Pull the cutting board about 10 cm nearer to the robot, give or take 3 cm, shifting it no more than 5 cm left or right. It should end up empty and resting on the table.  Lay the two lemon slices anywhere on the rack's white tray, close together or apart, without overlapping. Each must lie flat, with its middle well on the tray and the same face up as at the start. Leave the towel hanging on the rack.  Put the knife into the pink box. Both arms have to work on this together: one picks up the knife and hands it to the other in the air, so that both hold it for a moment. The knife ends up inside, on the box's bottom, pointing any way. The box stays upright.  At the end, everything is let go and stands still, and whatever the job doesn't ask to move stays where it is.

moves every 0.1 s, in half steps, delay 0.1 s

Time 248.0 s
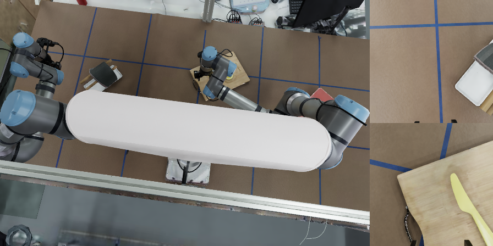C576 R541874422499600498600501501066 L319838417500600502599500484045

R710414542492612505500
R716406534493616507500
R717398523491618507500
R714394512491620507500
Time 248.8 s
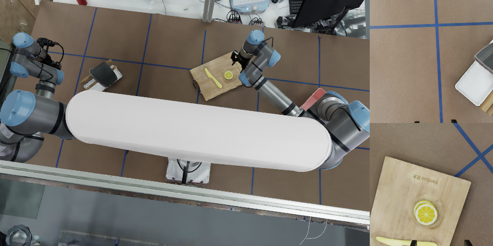C576 R590851428490599496559503419066 L319838417500600502599500484045

R638410474491590509500
R616422472491578509500
R592436474493562507500
R567454480495546506500
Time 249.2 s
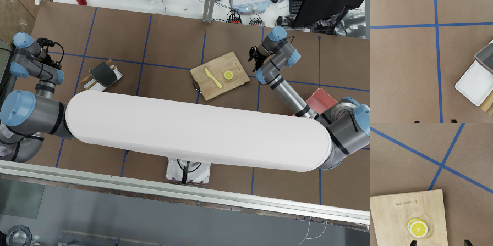C576 R606840425485599497526501403066 L319838417500600502599500484045

R541470486496530504500
R523484492498518502500
R514492495498508500500
R508496495
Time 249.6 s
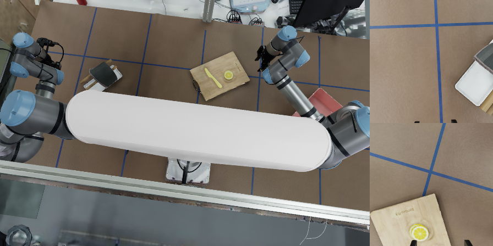C576 R610837423483599498514500401066 L319838417500600502599500484045

R504498498
hold
hold
hold
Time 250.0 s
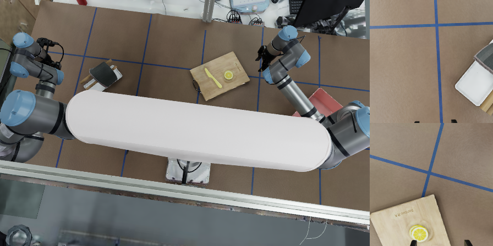C576 R611837423483599497514499401066 L319838417500600502599500484045

hold
L523492506
L582468517
L667436526500498502500
L757402520
L726414515
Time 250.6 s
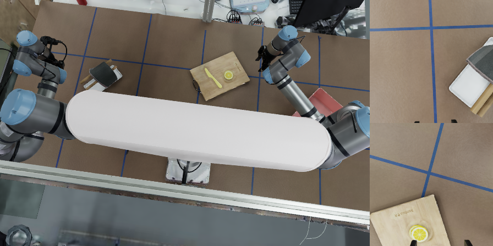C576 R611836423483599497514499401066 L331833419500600502599501484045

L774398486500496502500
L705424480
L739410449
L748404422500496498500
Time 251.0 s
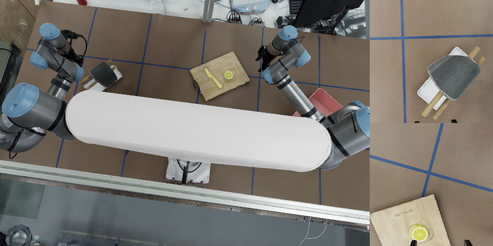C576 R611836423483599497514499401066 L360822418499600502599501485045

L699422429
L687424416
L642440426
L597456443
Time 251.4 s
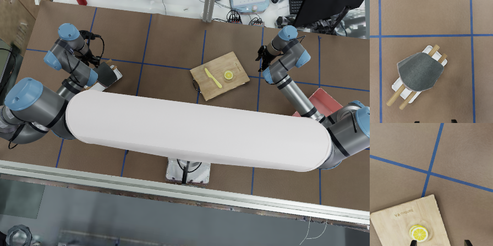C576 R611836423483599497514499401066 L385813410500600502599501487045

L561472463
L532484479
L515492489
L508496495
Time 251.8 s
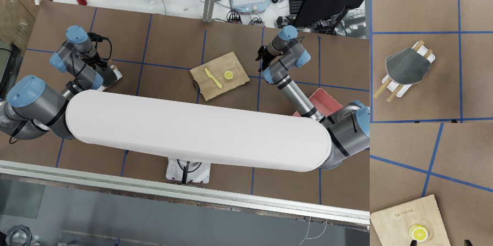C576 R611836423483599497514499401066 L392809405500600502599500487045

L504498498
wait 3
L505504506
L516514523500496502500
L532532547500490504500
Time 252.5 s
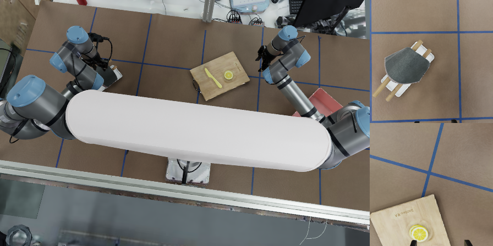C576 R611836423483599497514499401066 L393809405500600502599500487045

L557554579501484506500
L590576609501478510500
L628596633501474512500
L670614650503468514500
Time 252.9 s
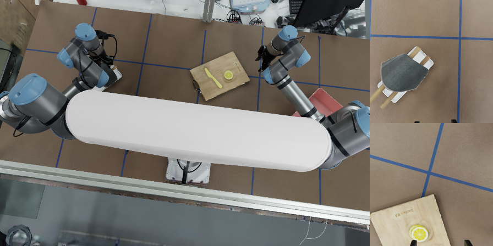C576 R611836423483599497514499401066 L401816415497600502600503494045

L645592618503474512500
L681600619505472512500
L721608613509468511500
L684586588507474507500
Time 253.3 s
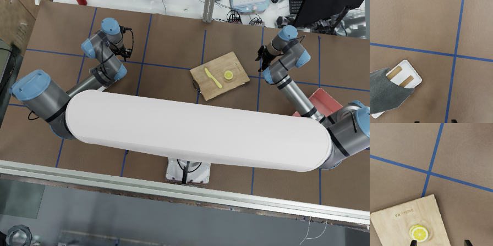C576 R611836423483599497514499401066 L420828431491600503599509506045

L732596584509470507500
L777600570511466507500
L729580550510472505500
L778584534512468505500
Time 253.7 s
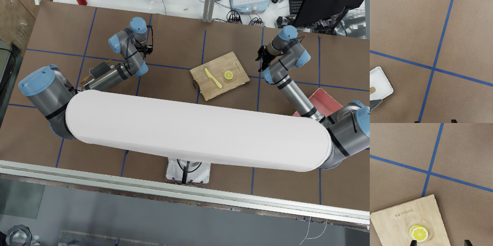C576 R611836423483599497514499401066 L449840441487599505597511519045

L708560518510476503500
L757562500512472501500
L696546495508478501500
L749548477510474499500
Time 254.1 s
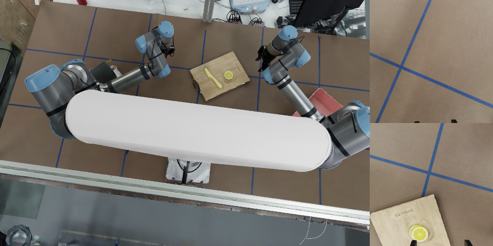C576 R611836423483599497514499401066 L477848443485599508595512530045

L791544453512468497500
L741532455512474497500
L771526432512472495500
L698516445510480497500
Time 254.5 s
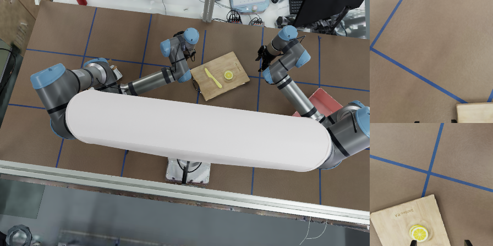C576 R611836423483599497514499401066 L507852439485598511591509541045

L721508427510476495500
L733500410512474495500
L686498424508480495500
L691492413509478493500
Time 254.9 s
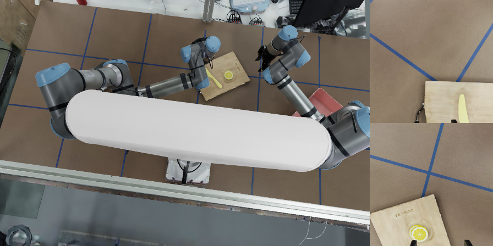C576 R611836423483599497514499401066 L534853430486598514586505551045

L675486413507480493500
L659484416507482493500
L627484431505486494500
L586488452504490496500
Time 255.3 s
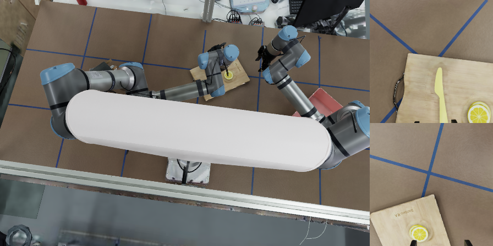C576 R611836423483599497514499401066 L554852420487598516582502557045

L550494472502494498500
L527498484
L513500493
L506500495
